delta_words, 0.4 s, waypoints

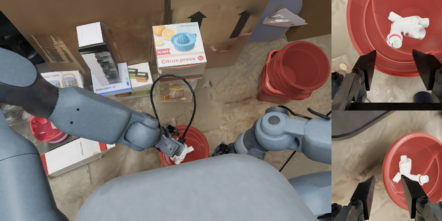R 172 923 88, -34 93 -16, -89 -27 37, 36. L 31 980 170, 32 94 9, -54 26 -80, 48. Camera 1180, 0 96 28, 100 0 0

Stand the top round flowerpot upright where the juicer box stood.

R right 0 open 1 L up 50 near 1 tipaway 0 open 1
